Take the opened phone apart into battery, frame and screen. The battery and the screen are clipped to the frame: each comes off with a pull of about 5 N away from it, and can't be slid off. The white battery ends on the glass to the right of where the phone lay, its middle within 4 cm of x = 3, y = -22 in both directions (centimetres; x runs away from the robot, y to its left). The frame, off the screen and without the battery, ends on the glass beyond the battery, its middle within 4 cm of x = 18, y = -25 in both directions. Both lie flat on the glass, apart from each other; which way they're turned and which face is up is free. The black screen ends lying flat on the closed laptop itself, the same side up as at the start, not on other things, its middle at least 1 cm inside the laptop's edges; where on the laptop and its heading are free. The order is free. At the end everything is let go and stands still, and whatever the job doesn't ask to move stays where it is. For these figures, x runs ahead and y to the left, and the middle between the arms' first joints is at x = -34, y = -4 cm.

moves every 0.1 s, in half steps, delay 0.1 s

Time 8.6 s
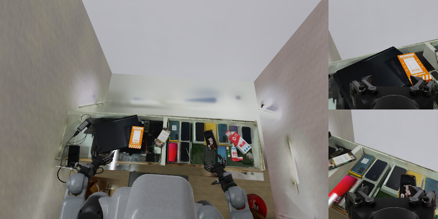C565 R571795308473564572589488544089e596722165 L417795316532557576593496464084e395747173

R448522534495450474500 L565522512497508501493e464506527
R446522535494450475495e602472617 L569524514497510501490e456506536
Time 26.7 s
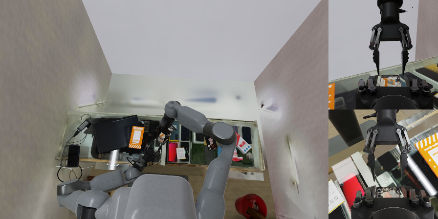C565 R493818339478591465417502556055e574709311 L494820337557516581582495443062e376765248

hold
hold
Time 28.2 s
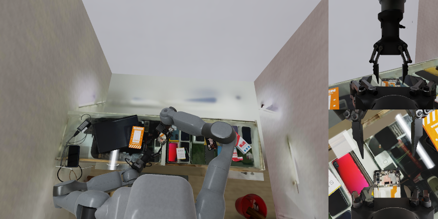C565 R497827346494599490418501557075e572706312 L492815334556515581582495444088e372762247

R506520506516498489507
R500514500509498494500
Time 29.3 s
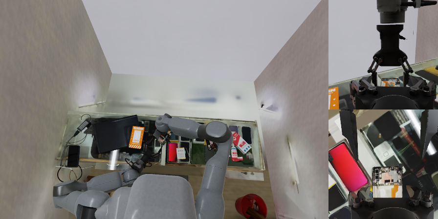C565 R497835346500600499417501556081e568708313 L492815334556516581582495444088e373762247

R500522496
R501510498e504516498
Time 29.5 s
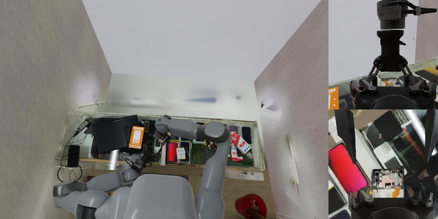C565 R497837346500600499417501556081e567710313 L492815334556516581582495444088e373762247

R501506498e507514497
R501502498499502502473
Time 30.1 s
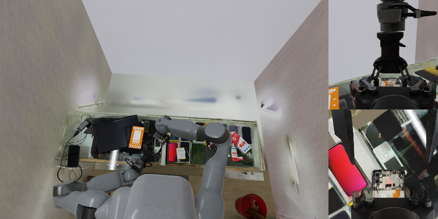C565 R497838346500600499417501556070e568712313 L492815334556516581582495444088e373762247

R501500498500500500485
hold
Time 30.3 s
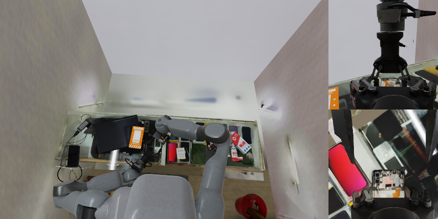C565 R497838346500600499417501556070e568712313 L492815334556516581582495444088e373762247

hold
R502490501499500502490
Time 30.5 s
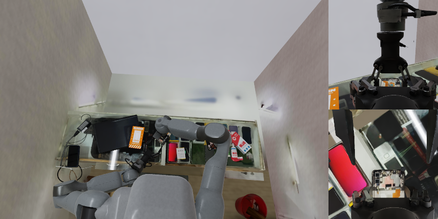C565 R497838346500600499417501556070e568712313 L492815334556516581582495444088e373762247

R502480501496500502490
R501456503490500505490
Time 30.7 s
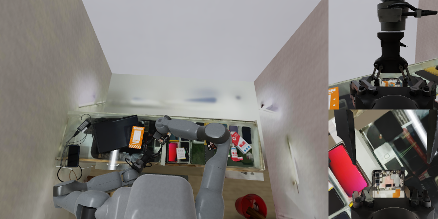C565 R498837345499600497417501556070e569711313 L492815334556516581582495444088e373762247

R497436508486500510490
R500430514477502519490
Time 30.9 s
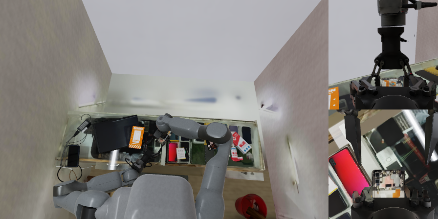C565 R497831344496599491417502555070e570709312 L492815334556516581582495444088e373762247

R502434513466504524490
R505446519470506522490
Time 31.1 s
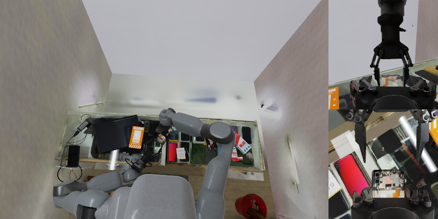C565 R497824343488597477416502555070e572709311 L492815334556516581582495444088e373762247

R502458515477504519490
R502474508484502511490
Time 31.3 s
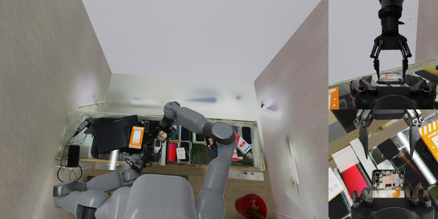C565 R497820344481593469417502555070e573709311 L492815334556516581582495444088e373762247

R502482508491502506490
R498490503
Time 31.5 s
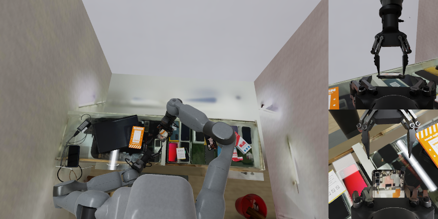C565 R498818345479591465417502556070e573710311 L492815334556516581582495444088e373762247

R496496502e493488503
Re493488503
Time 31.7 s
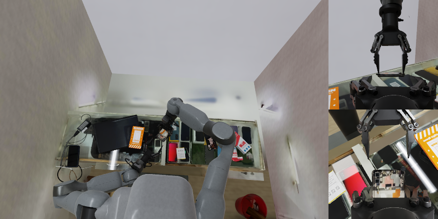C565 R497818345478591465417502556070e573710311 L492815334556516581582495444088e373762247

R500496504
R497494505
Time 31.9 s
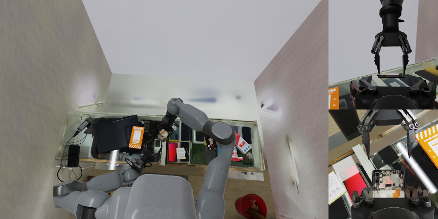C565 R498818345478591465417502556070e573709311 L492815334556516581582495444088e373762247

R496494502
R498496503
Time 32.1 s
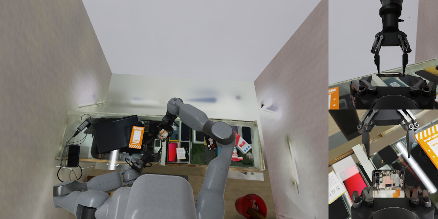C565 R497818345478591465417502556070e573709311 L492815334556516581582495444088e373762247

hold
hold
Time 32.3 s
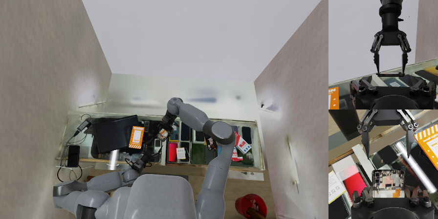C565 R497818345478591465417501556070e573709311 L492815334556516581582495444088e373762247

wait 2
L505508510
L512514519
L517522534500500500495
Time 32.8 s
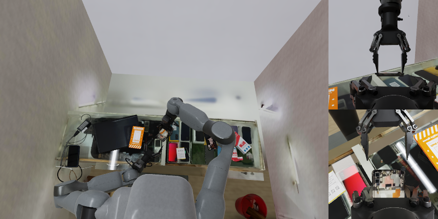C565 R497818345478591465417501556070e573709311 L493816335557515581582495443088e374763248

L521526541500498500495
L517520537502498501493
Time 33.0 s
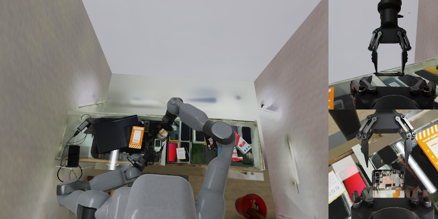C565 R497818345478591465417501556070e573709311 L496818339556515581583495444085e377766249

L513514525501500503495
L503508514
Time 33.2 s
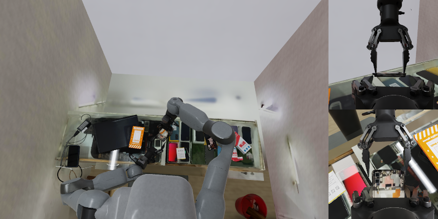C565 R497818345478591465417501556070e573709311 L497820341556516581583496444082e379767251

L499502506
L498502503
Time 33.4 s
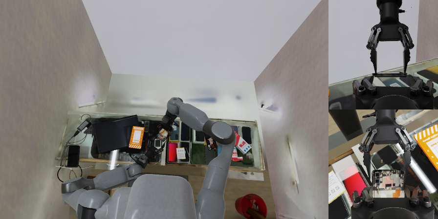C565 R497818345478591465417501556070e573709311 L498820342556516581583496444081e380768251

L499502502
L496502502
L496502502
L499502502
hold
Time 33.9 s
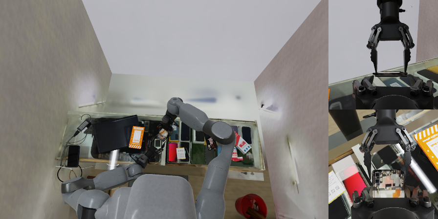C565 R497818345478591465417501556070e573709311 L497820342556516581583496444081e380767251

hold
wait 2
L500500500498500499481
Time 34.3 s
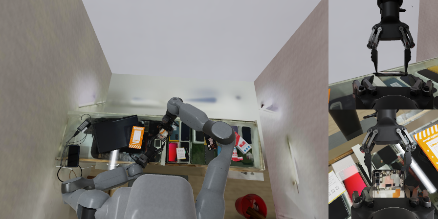C565 R497818345478591465417501556070e573709311 L497820342556516581583496444081e380767251

L500500500498500499481
L500498500501500498487
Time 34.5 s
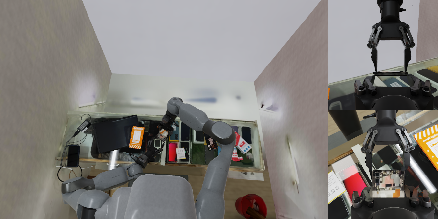C565 R497818345478591465417501556070e573709311 L497820342556516581583495444069e380767251

L500498500501500498493
L500500500500500500493
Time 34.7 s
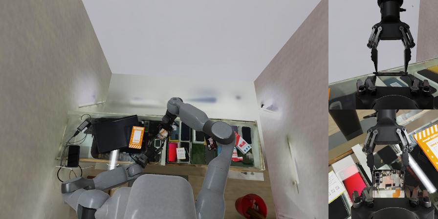C565 R497818346478591465417501556070e573709311 L497820342556516581583495444069e380767251

L500500500500500500494
L500500500500500500504
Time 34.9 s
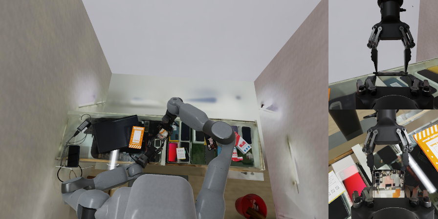C565 R497818346478591465417501556070e573709311 L497820342556516581583495444069e380767251

L500500500500500500490
hold
L500500500500500500504
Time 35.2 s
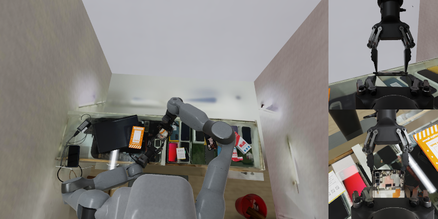C565 R497818346478591465417501556070e573709311 L497820342556516581583495444069e380767251

R500498500
R502494501
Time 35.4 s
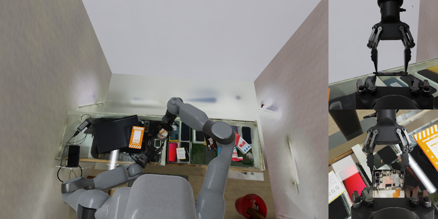C565 R497818346478591465417501556070e573709311 L497820342556516581583495444069e380767251

R503488502
R504484505
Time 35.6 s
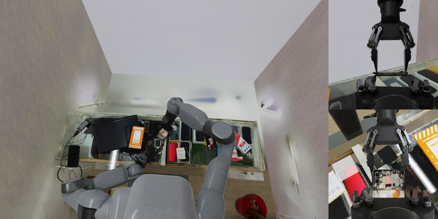C565 R497817346478591465417501556070e573708311 L497820342556515581583495444069e380768251

R505480508e495472504
R505476508e492468505 L498504499
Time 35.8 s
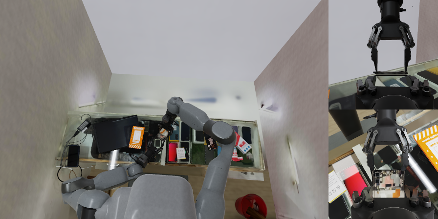C565 R498816346478591465417502556070e573707311 L498819342557515581582495444069e380768251

R504474512 L496508500
R503476511 L496510500499500502490
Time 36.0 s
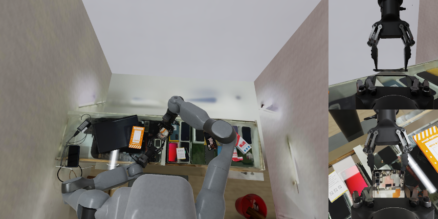C565 R498814347478591465417501556070e572704312 L498819343556515581582495444069e380768251

R503486507 L497506498
R502494504 L502498497500500500504
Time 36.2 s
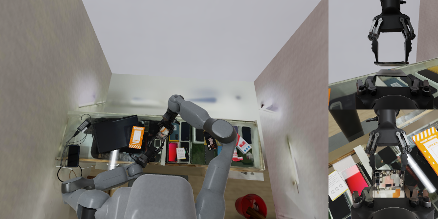C565 R498812347478591465417501556070e572703312 L497821343556516581583496444069e380767251

L504496498
L503496499
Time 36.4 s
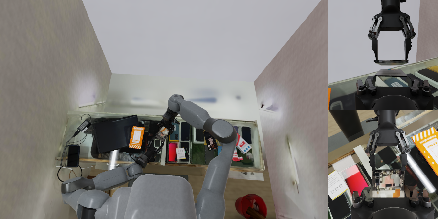C565 R498812347478591465417501556070e572703312 L497821342556516581583496444069e379767251

L503496499
L503496499
hold
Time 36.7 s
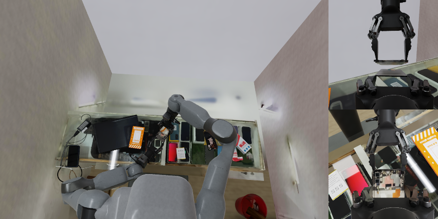C565 R498812347478591465417501556070e572703312 L497820342556516581583496444069e379767251

hold
hold
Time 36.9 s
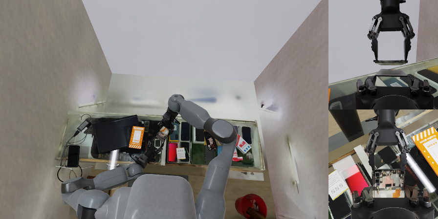C565 R499812347478591465417501556070e573703312 L497820342556516581583496444069e379767251

R511500502501502498490 L490496501
R524502503505504496490 L480494502
R555508506514508490490 L451486503
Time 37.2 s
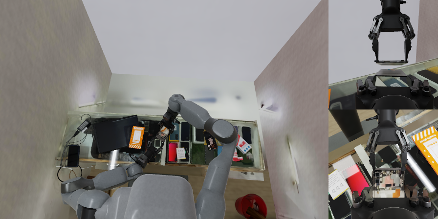C565 R501812348479592467418501557070e574702311 L496820342556516581582496444069e378766251

R581512506519510484490 L430476503
R609524506523512481490e560458467 L404468507
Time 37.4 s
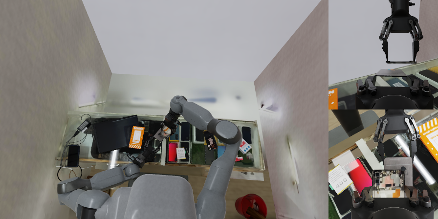C565 R508813349483595474420502560070e579699309 L489818342556516581583496444069e373761250

R621536507526514481490e563464463 L394460505
R624556504523512479490 L381462506499500502500e431412464
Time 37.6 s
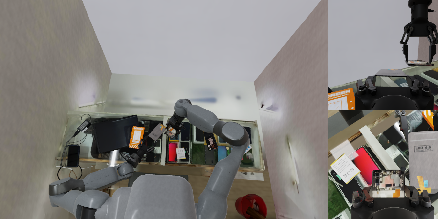C565 R520817351489598485423501564070e585696305 L478814343556516581583495444069e366753247

R614570502520510482490 L381464506e439410462
R593574499516510486490 L376474506
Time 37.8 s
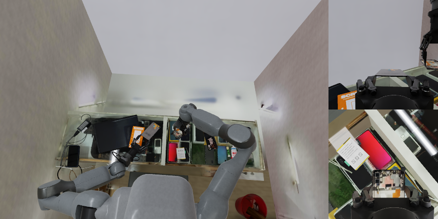C565 R531823353495600494426500567070e589696303 L466810343557517581582495443069e359744245

R574574491509508489490 L376482506499500502500
R539562491504504493490 L372496505
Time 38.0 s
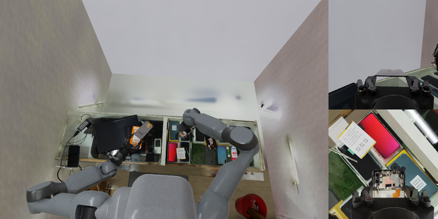C565 R539830353499600498428500569070e592698301 L454808343557517580582494443069e354735243

R515552491 L368500508498498503500
R502536497 L368508508
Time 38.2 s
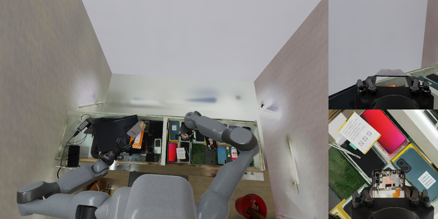C565 R541835352500600499429501570070e592700301 L441808343557517580582494443069e351726242

R499524497 L370508509500500504500e486444484
R497514498500498500514 L368518508e491462485
